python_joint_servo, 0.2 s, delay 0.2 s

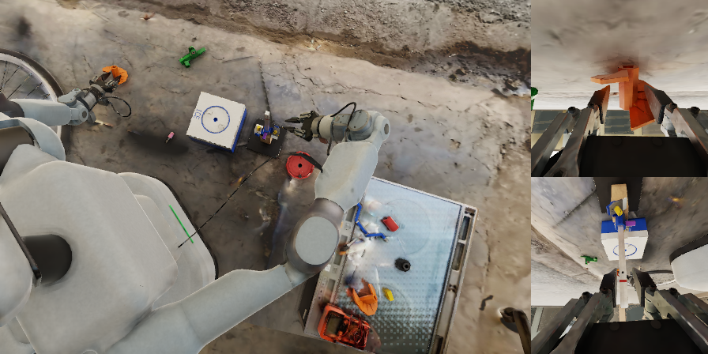R joints 14 84 -73 29 -133 -22 83, 528 63 315, -41 59 -70, -81 -58 -1, 22. L joints 105 -41 -14 -56 88 33 -2, 96 725 37, 59 53 -61, -67 74 0, 48. Camera 319 -126 1253, 6 9 -99, 83 -56 0
right.servo_j([0.251, 1.472, -1.281, 0.512, -2.313, -0.383, 1.450])
right.gripper.move(0.022)
left.servo_j([1.833, -0.718, -0.243, -0.978, 1.536, 0.574, -0.042])
left.gripper.move(0.048)

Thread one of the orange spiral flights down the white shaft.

right.gripper.move(0.023)
left.servo_j([1.811, -0.748, -0.285, -0.944, 1.565, 0.546, -0.054])
